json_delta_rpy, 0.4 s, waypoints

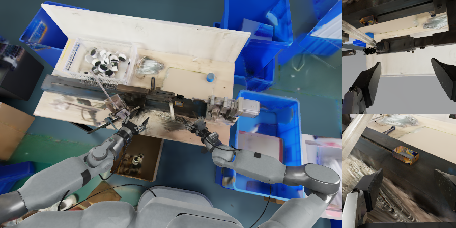R 507 42 90, 71 60 -38, 64 -76 0, 67. L 429 268 203, 85 -31 -42, 34 94 0, 63. Camera 160 77 1046, 33 6 -94, 17 -98 0

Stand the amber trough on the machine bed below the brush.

{"done": true}
